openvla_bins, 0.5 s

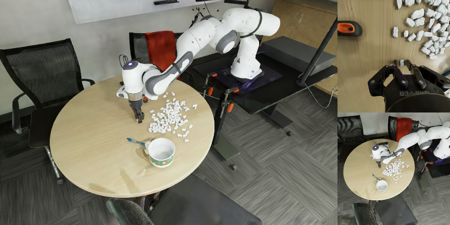R -172 37 1063, 0 72 70, 50 60 -62, 39. Camera 776, 1 -72 -69

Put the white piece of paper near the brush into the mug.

129 127 127 128 128 127 0
